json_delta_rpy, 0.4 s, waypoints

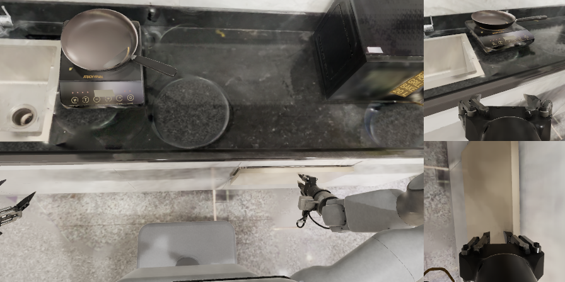R 354 -453 -191, 55 -1 -84, 83 -3 55, 27. L 290 443 92, 73 -32 -61, -38 -93 3, 88. Camera 152 2 846, 33 -10 -94, -4 -100 9

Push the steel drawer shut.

{"right": {"position": {"x": 14.5, "y": 0.6, "z": 3.0}, "rotation": {"roll": 0.0, "pitch": -1.0, "yaw": 0.6}, "grip": 0.32}}
